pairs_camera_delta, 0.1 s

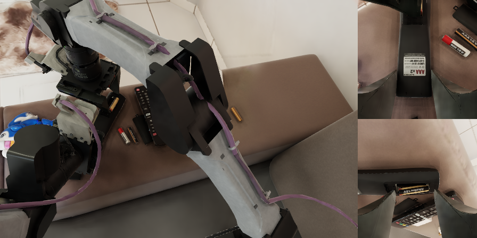R -170 -49 609, -14 44 89, 30 -84 46, 54. L -201 52 575, 19 -48 85, 94 34 -2, 46. Camera 578, 15 -45 -88

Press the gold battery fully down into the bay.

R: position x=+2 y=-5 z=-18 rotation rx=+0.9 ry=-1.1 rz=+1.7 grip=-3 | L: position x=-2 y=+3 z=+2 rotation rx=-1.1 ry=-0.3 rz=-0.8 grip=-16
